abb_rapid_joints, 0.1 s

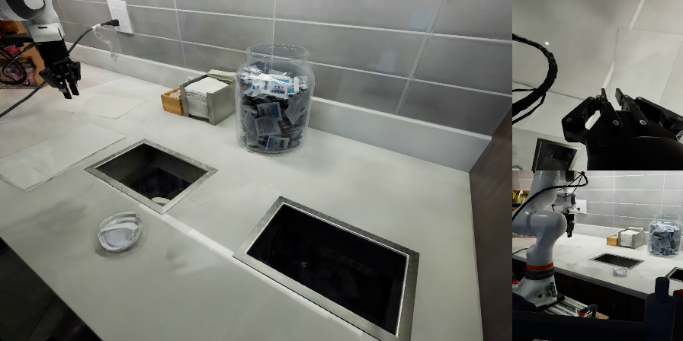R joints 24 31 12 -96 -7 127 104, 557 392 83, -1 2 -100, 92 40 0, 28. Camera 233 -577 399, 66 44 -61, 57 -82 2
MoveAbsJ [24.1,30.7,12.3,-95.7,-6.7,126.7,104.4], vmax, fine, tool0;
g_MoveTo 27.7;

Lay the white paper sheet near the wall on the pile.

MoveAbsJ [26.8,35.7,10.5,-89.6,-8.4,124.9,109.9], vmax, fine, tool0;
g_MoveTo 27.9;
